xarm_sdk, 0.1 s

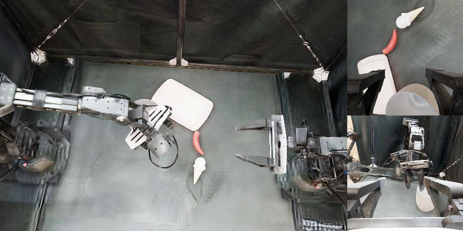R -3 -173 299, -2 100 3, 99 1 12, 61. L 52 33 165, 5 -44 -89, -66 66 -36, 61. Camera -254 -3 980, 42 1 -91, 7 -100 2
right.set_servo_cartesian([-2.7, -173.1, 299.2, 74.2, -83.0, -163.4])
right.set_gripper_position(850)
left.set_servo_cartesian([51.5, 33.3, 165.0, -157.9, -15.2, -141.2])
left.set_gripper_position(850)

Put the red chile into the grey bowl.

left.set_servo_cartesian([67.5, -9.3, 134.9, -167.4, -5.2, -150.1])
